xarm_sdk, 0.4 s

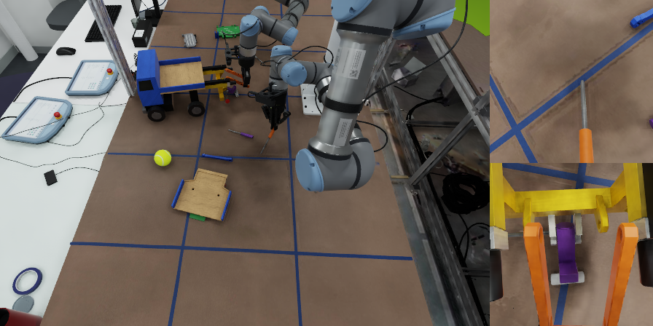R 421 -22 76, 8 -10 -99, 15 -98 11, 61. L 283 287 88, 2 33 -94, 80 -58 -19, 13. Camera 379 1118 998, 2 -57 -82, -100 -3 0
right.set_servo_cartesian([421.2, -22.2, 75.6, 173.9, -3.5, 8.8])
right.set_gripper_position(589)
left.set_servo_cartesian([283.1, 287.2, 88.0, -168.7, -15.8, 51.0])
left.set_gripper_position(122)

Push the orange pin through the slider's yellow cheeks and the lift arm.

right.set_servo_cartesian([431.1, -20.3, 45.8, 173.8, -4.2, 8.7])
right.set_gripper_position(200)
left.set_servo_cartesian([325.5, 272.5, 101.2, -177.7, -14.0, 9.7])
left.set_gripper_position(3)
